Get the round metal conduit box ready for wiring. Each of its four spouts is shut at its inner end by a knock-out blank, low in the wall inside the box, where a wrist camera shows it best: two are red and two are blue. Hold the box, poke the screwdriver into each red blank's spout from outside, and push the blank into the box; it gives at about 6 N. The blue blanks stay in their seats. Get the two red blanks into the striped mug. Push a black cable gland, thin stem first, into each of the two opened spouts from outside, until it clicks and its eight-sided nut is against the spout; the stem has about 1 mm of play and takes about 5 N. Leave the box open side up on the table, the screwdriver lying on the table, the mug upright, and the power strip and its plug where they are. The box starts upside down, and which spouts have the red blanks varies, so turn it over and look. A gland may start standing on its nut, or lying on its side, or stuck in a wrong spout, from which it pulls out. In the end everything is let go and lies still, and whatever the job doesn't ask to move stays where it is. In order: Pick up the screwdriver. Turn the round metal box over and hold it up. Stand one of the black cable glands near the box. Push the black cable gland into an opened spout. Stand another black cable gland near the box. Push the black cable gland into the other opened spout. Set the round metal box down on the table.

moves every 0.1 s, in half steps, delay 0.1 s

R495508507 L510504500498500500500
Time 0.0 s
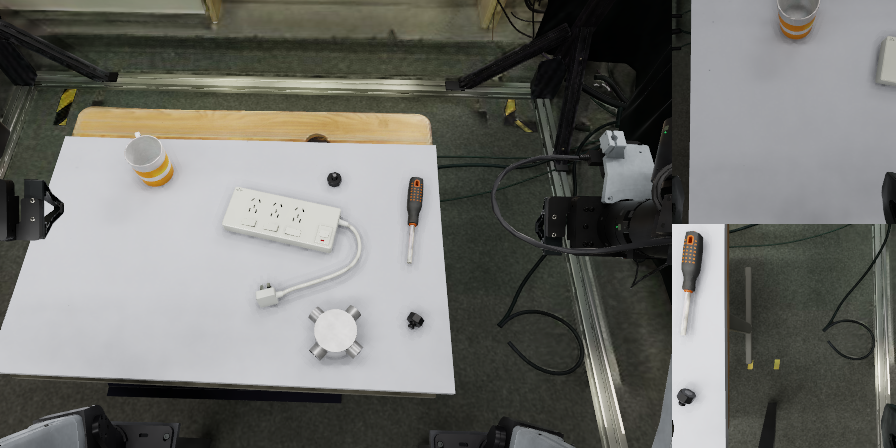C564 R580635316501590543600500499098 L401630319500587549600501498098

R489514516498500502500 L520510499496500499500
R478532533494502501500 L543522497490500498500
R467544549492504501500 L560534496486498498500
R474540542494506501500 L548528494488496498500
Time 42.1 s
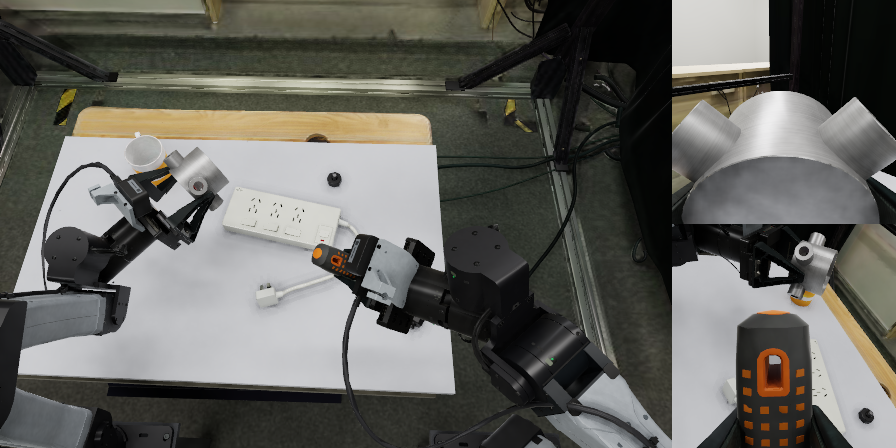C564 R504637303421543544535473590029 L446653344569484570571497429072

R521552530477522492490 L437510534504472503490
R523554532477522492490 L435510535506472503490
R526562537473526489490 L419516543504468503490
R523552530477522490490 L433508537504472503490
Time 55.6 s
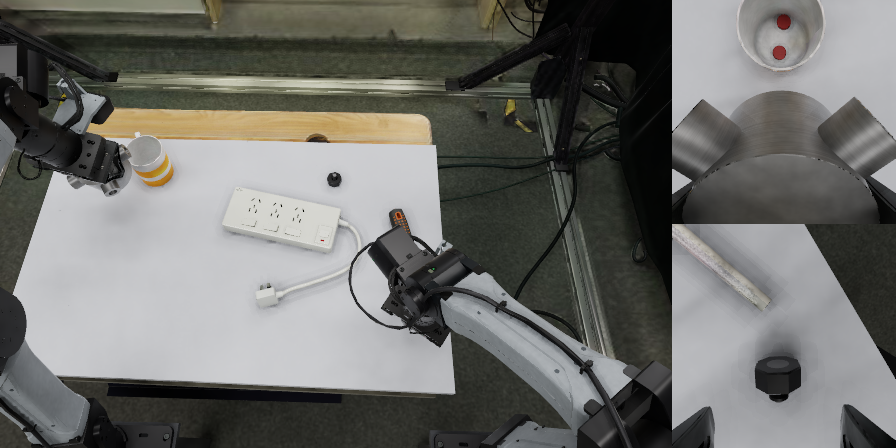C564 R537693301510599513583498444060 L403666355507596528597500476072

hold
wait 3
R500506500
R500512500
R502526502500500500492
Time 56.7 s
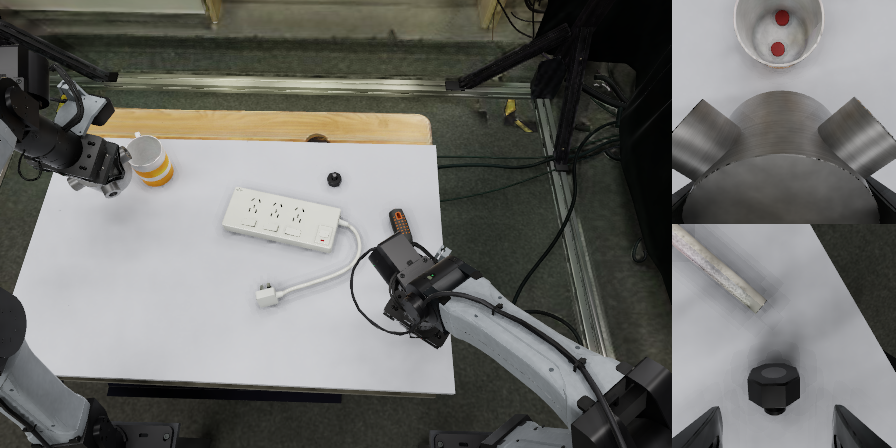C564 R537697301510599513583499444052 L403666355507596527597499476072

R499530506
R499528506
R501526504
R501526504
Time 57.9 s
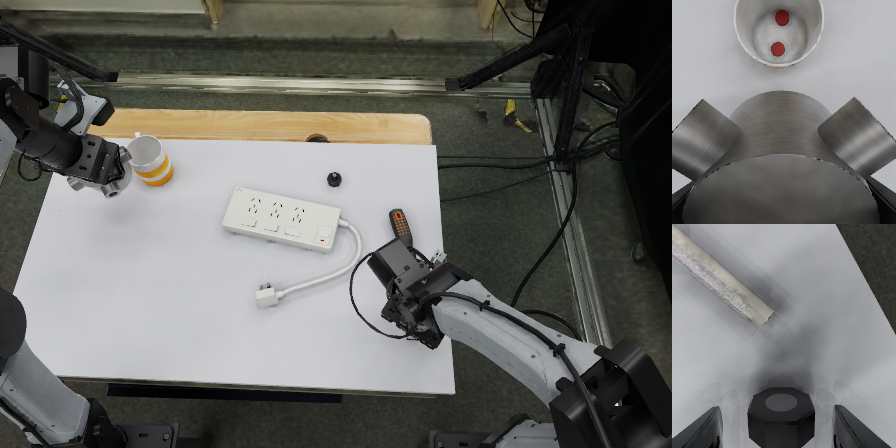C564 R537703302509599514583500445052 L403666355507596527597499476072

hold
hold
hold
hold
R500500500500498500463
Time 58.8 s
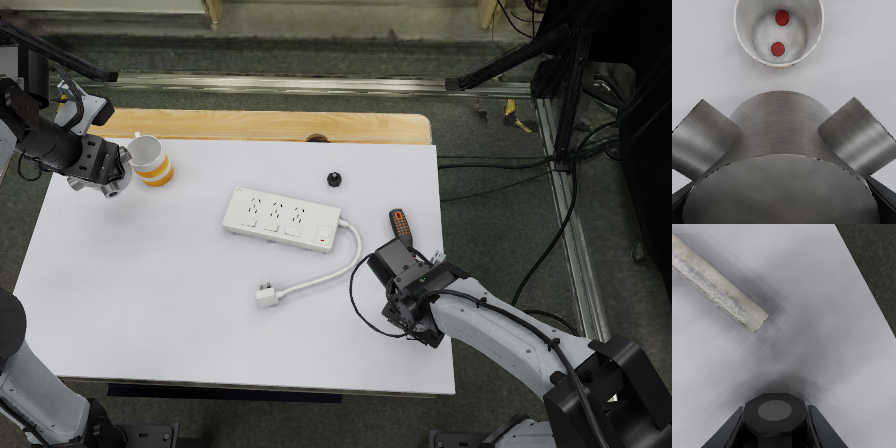C564 R537704302510599513584498445027 L403666355507596527597499476072

R498498500500500500488
R498492502 L508500501506502501490
R498486502 L516500503508506501490
R485474504500508500490 L533498506518514503490
R475462506500514500490 L551492513528522505490
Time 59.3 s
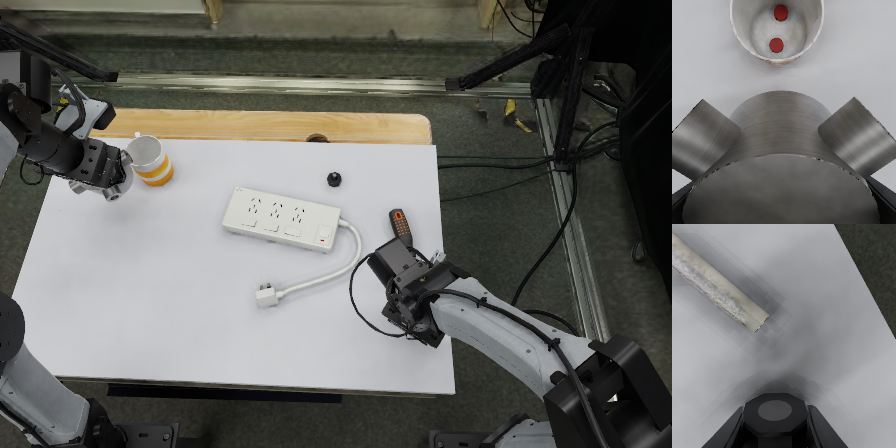C564 R537703302510599513583498445027 L403667354507596527597499475072

R456456509500526500490 L572490517539532507490
R444460505498536500490 L581486524545536508490
R433478501496546497490 L582484530551538509490
R429492500496556497490 L581482538554536507490
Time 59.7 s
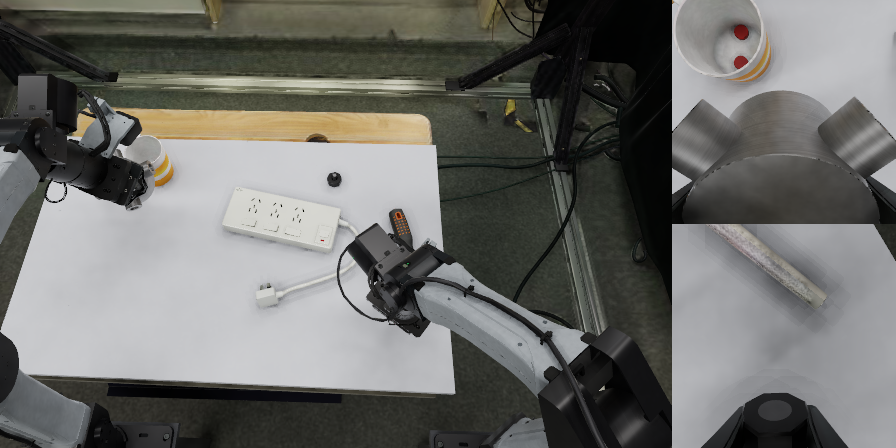C564 R529697305509599513578501437027 L414669351510592538592506462072

R452500496497546495490 L556480540544526506490
R460510495497546495490 L558478541546526506490
R460514495499546496490 L562476539550530505490
R458522497499540496490 L576480529554534505490
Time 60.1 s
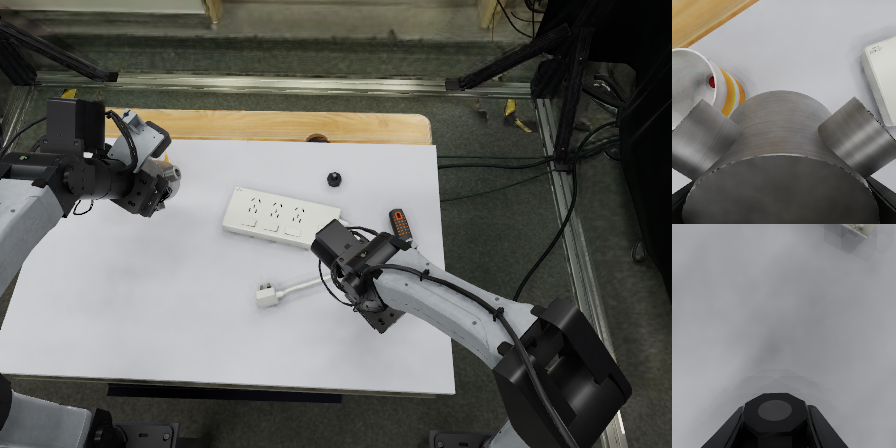C564 R520698307512599510566500424027 L423670352514586549586514451072

R462528495499534496490 L587476527556538506490
R483524495498524498490 L590468532560538506490
R493520495500518498490 L588464533564536505490
R494512497502510500490 L588460532564536503490
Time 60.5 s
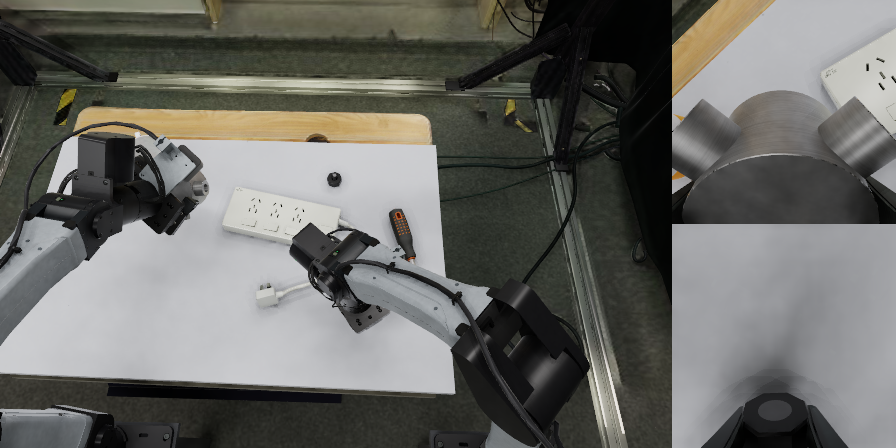C564 R514702307515599507553498415027 L434674350521577560575526440072

R497512495500508500490 L589456528566536503490
R499512494 L585450527565534501490
R502510490 L576446527563530501490
R502508490 L566442528557524498490
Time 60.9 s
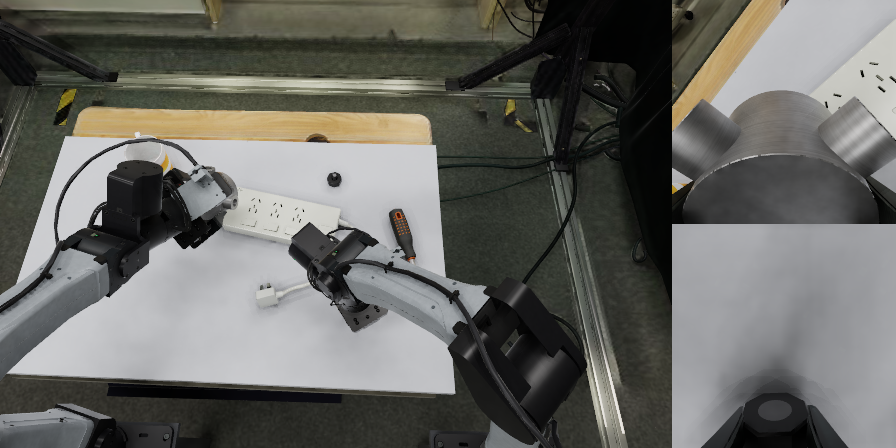C564 R513703308515599508550500413027 L448677349533563570560543433072

R502506490 L556442526553520497490
R502506490 L549444523545518496490
R502506490 L543452520539514497490
R503506492 L537458519535512496490
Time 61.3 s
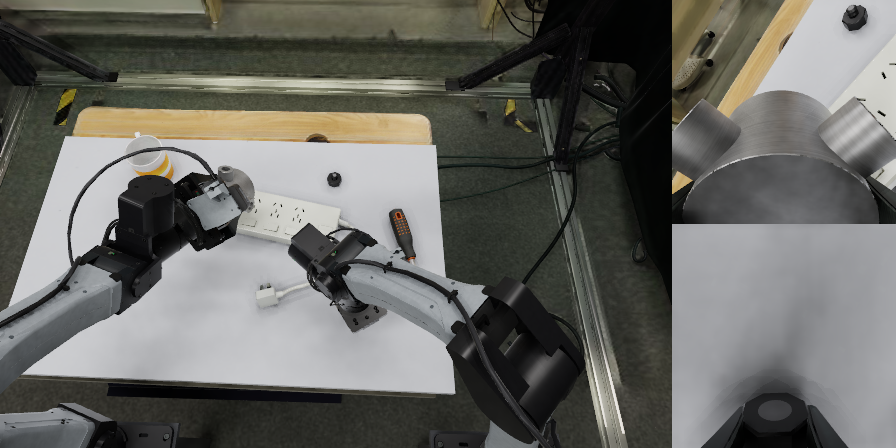C564 R513703307515599508549499413027 L455675349540552576553554435072

R503504492 L536464514531512497490
R505502495 L530470515525508496490
R505502495 L528474513523508496490
R503502496 L530476513523508496490
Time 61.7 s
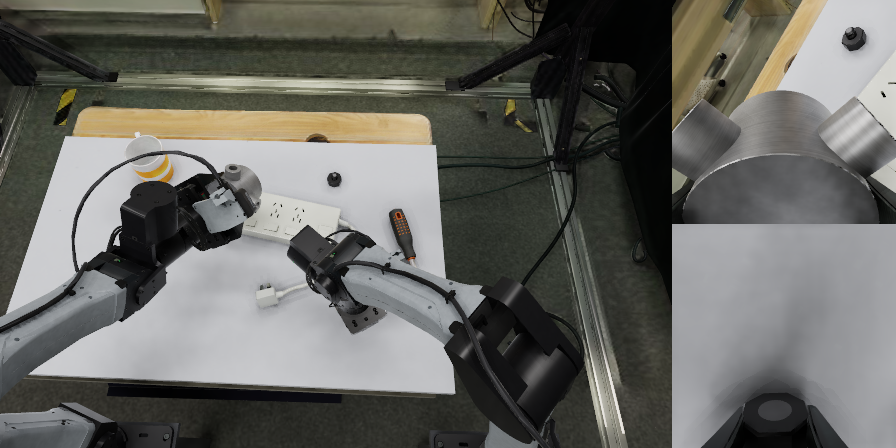C564 R513704307515599507549499413027 L458672349543545578550560437072

L529482511521508498490
L524484512517508497490
L520482514515506496490
L516482515513504496490
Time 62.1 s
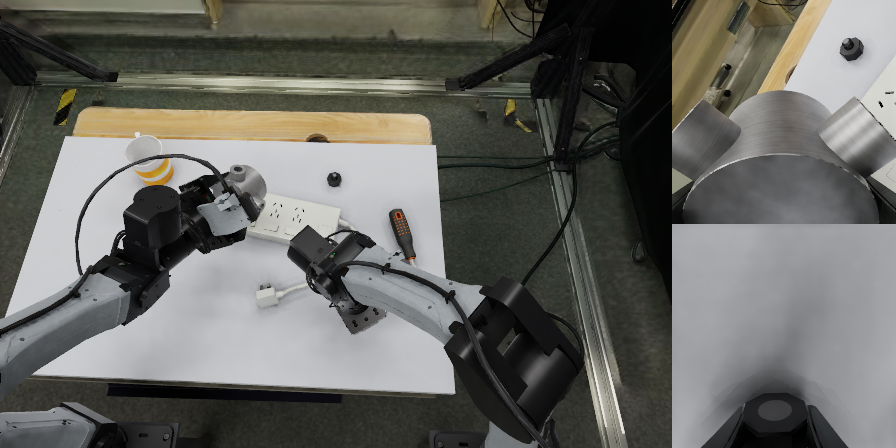C564 R513704307515599507549499413027 L460672348545542579548563439072

L516484515513504496490
L516484513513504496490
L516484513511504496490
L514486511511502496490
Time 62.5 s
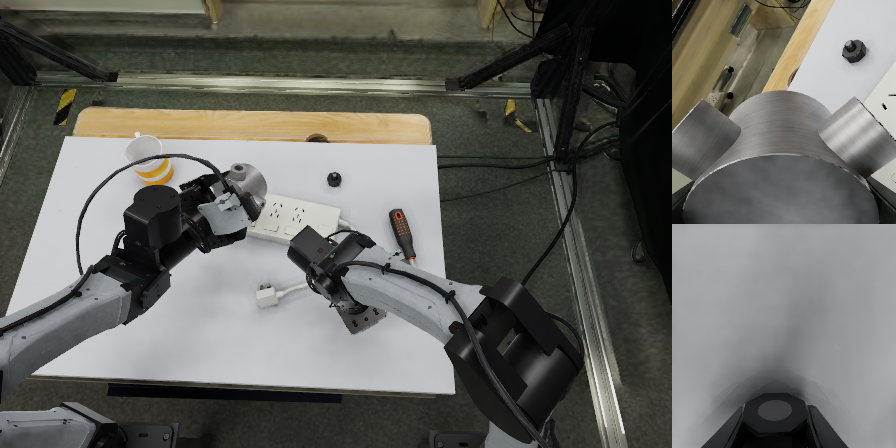C564 R513704307515599507549499413027 L460672349546541579547564439072

L511484508509502495490
L507482507509502495490
L503488505
L499494504
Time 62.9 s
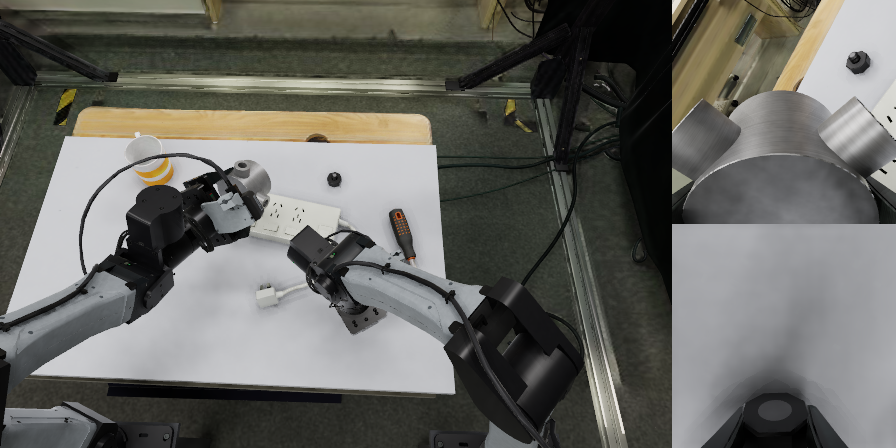C564 R513704307515599507549499413027 L462670350547537580548565441072

hold
L498504500
L498504500
L498504500
L498504500
L498504500
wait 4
R502500498500500500530
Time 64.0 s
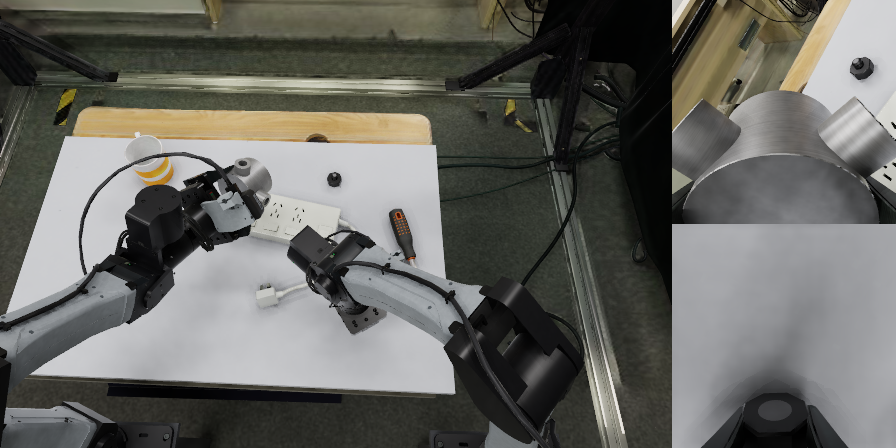C564 R513704307515599507549499413027 L462669350548536580548566442072

R502500498500500498530
R500498502500500500520
R492492511
R490490512505500505500
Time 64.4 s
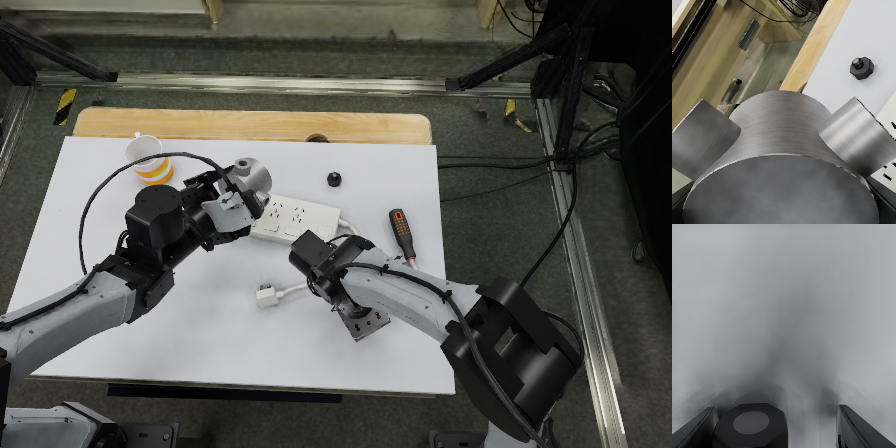C564 R514705305518598505549495413056 L462669350548536580548566442072

R490490512505500505500
R488480512505500505500
R486468510505500505500
R484454507503500509500
R487444502498500512500
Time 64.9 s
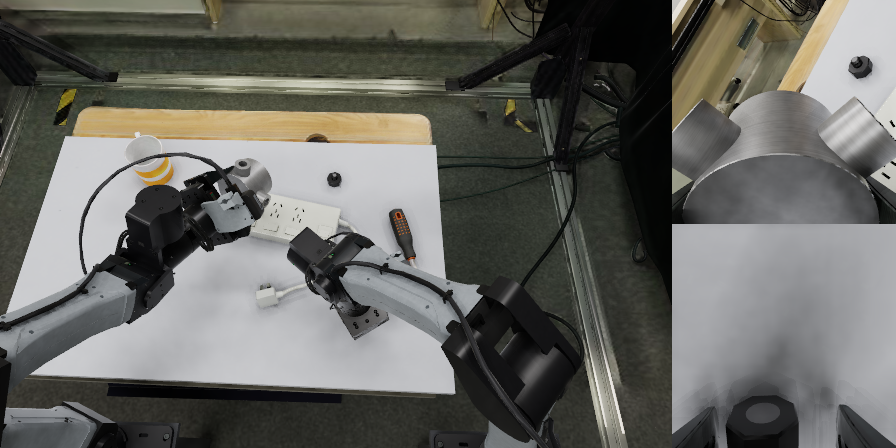C564 R513704306517598505549496413056 L462670350548536580548566441072

R490440496495500517500
R490438496494500521500
R492454497493498519500
R494468499493498519500
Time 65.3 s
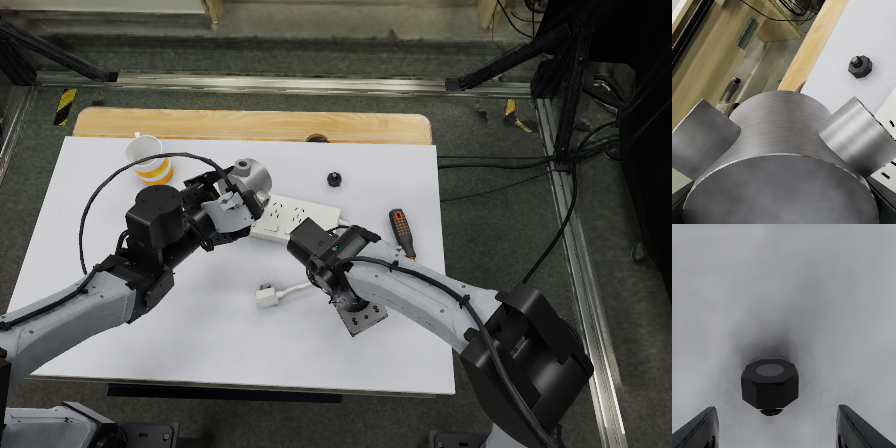C564 R511698305512599503549497413056 L462670350548536580548566441072

R496480499494474513500
R496482499496452510500
R496482499497410506500
R498482502497378504500
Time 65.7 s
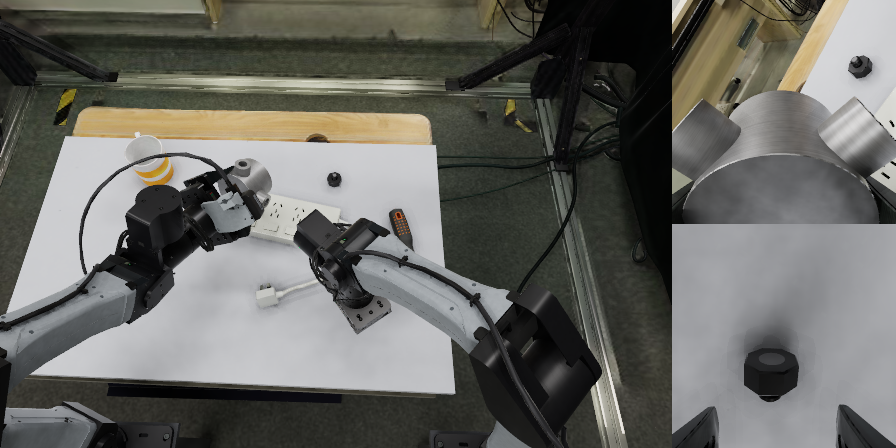C564 R511697305506600499555496417056 L462670350548536580548566441072

R498484502497354504500
R497484504495342503500
R497484504495336503500
R497484504495334503500
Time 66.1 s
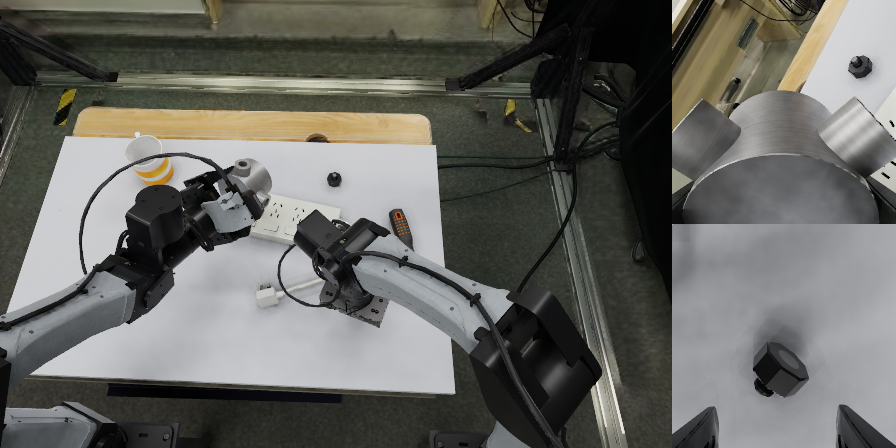C564 R511696305506600499596493473056 L462670350548536580548566441072

R497484506497332506500
R495484505497332506500
R495484505497332506500
R495484505497332506500
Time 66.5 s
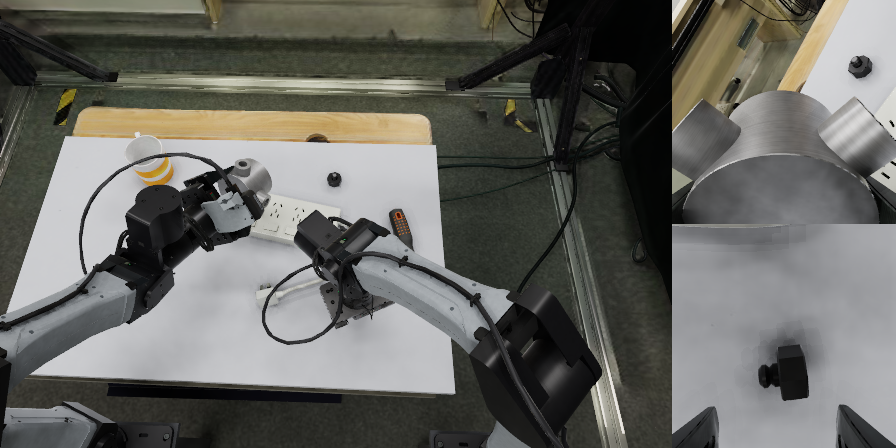C564 R512696304507600498587495549056 L462670350548536580548566441072

R495484505497330506500
R495484505497330506500
R495484505497330506500
R495484505497330506500
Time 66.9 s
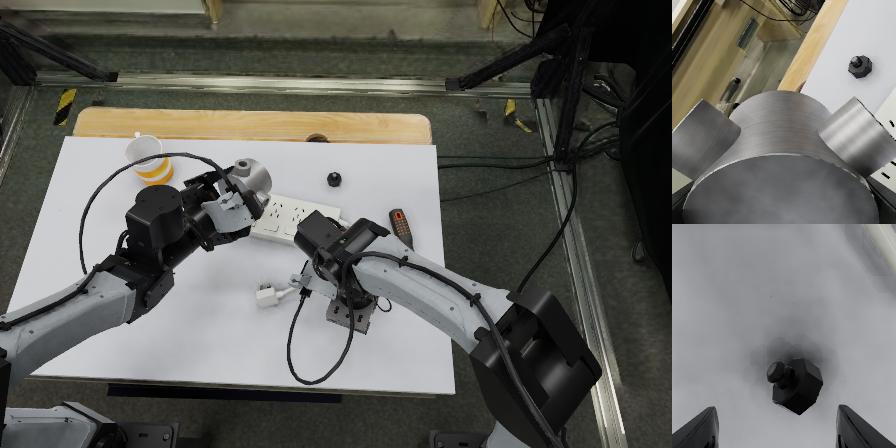C564 R512696305507600498525500597056 L462670350548536580548566441072

R495484505497330506500
R495484505497330506500
R497484506499354506500
R495484505499376506500
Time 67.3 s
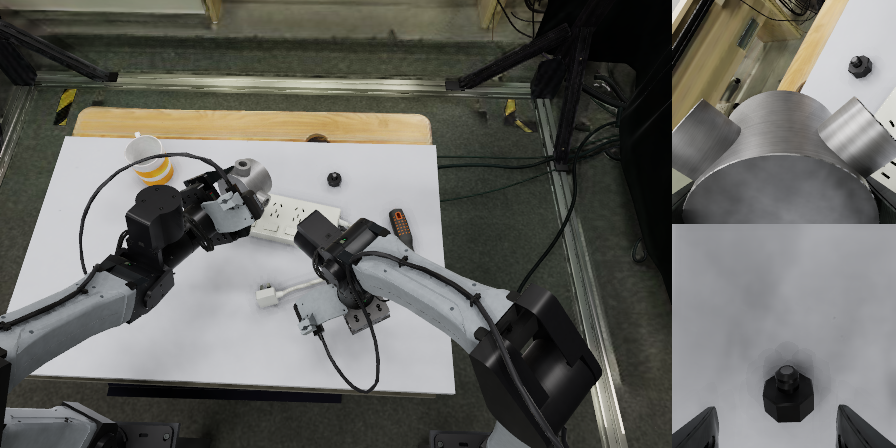C564 R512696305507600498449505586056 L462670350548536580548566441072

R497484506499420508500
R499484504498456510500
R504484503495484517500
R506482499490500523500
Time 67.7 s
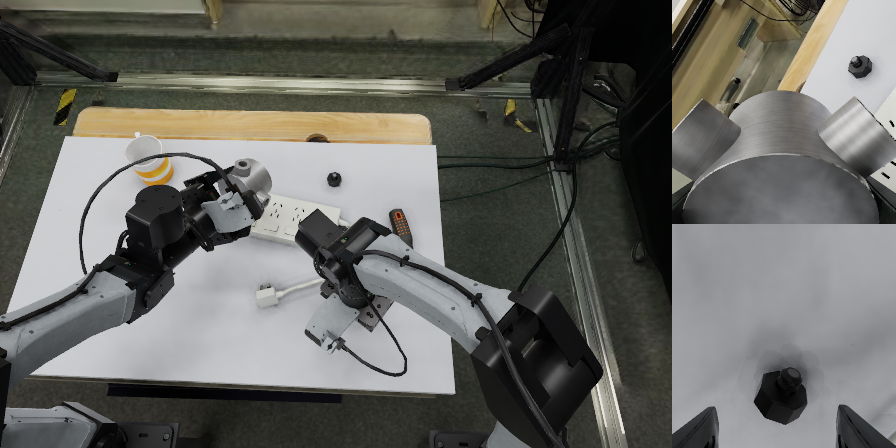C564 R512696305507600498421507560056 L462670350548536580548566441072

R509484495482512531500
R507488493478520535500
R506494491473524540500
R499494492472526544500
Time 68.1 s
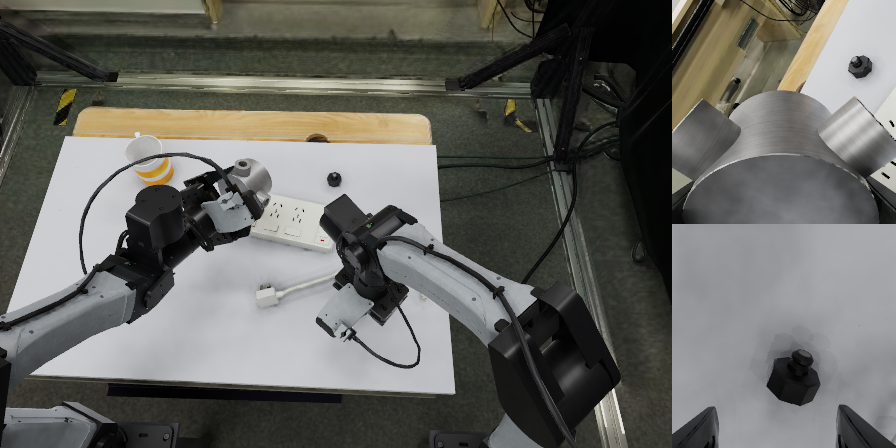C564 R516695306496599490425504566056 L462670350548536580548566441072

R495494493472526546500
R492492497471528548500
R488492500473526548500
R486496502473526548500
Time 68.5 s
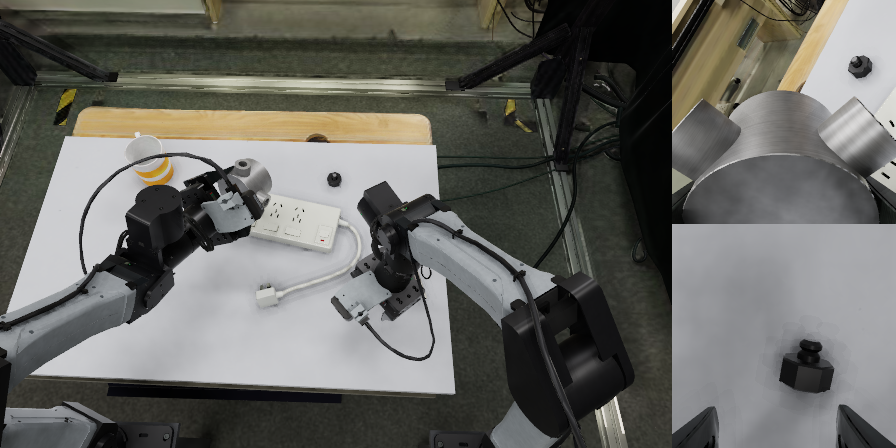C564 R519696306480596479435503576056 L462670350548536580548566441072

R477506502476522543500
R471516501477520539500
R468524498480514531495
R468522496486510524495
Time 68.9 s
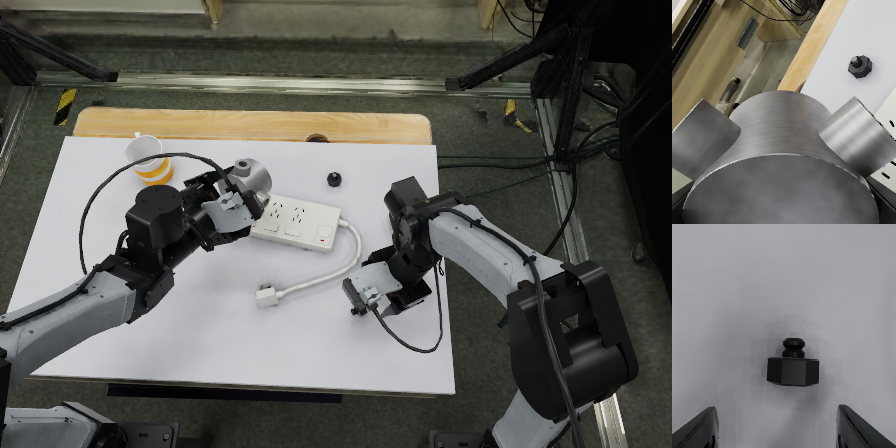C564 R518698308459587472446502584055 L462670350548536580548566441072

R472518497490510521500
R478510498493508515500
R481508495496506513500
R481510495496504510500
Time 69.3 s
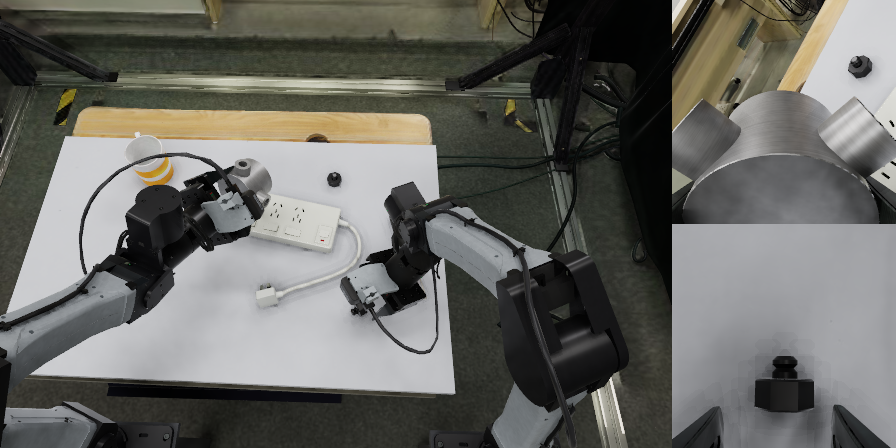C564 R516701308454584471449502586051 L462670350548536580548566441072

R481514491494504509500
R485512493494504509500
R483512491494504509500
R483510491495504507500
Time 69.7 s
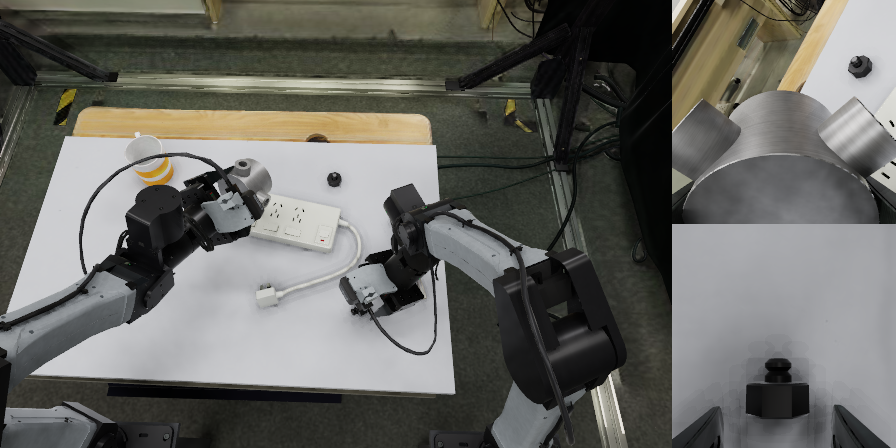C564 R515702308453583471450501587051 L462670350548536580548566441072

R483506491495502507500
R485504491495502507500
R489502492495502507500
R489502492497502508500
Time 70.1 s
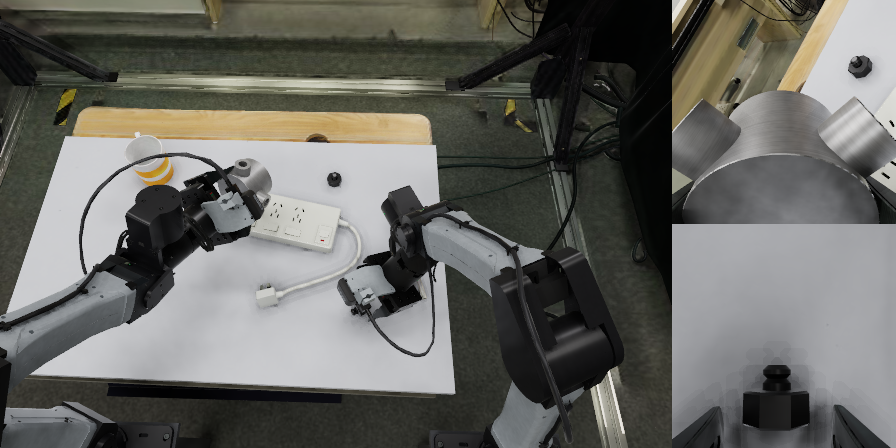C564 R515703308452583471450501587051 L462670350548536580548566441072

R489502492495502507500
R491502492495502507500
R493500495497502506500
R496500497
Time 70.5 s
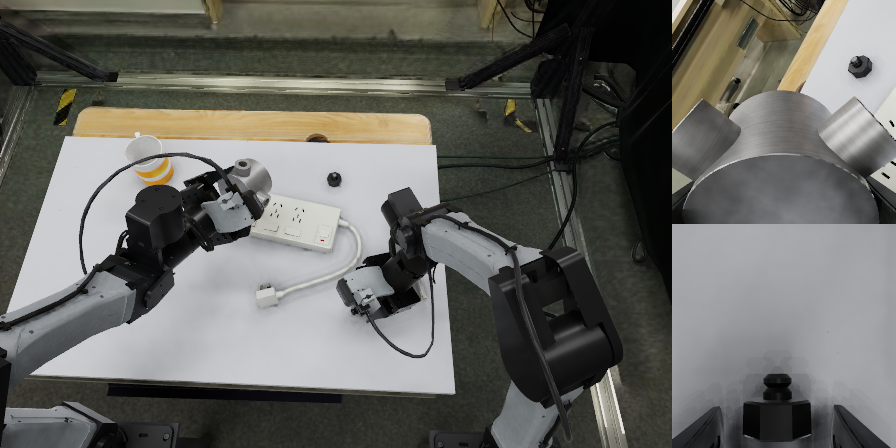C564 R514704307451582471451501587051 L462670350548536580548566441072

hold
hold
hold
hold
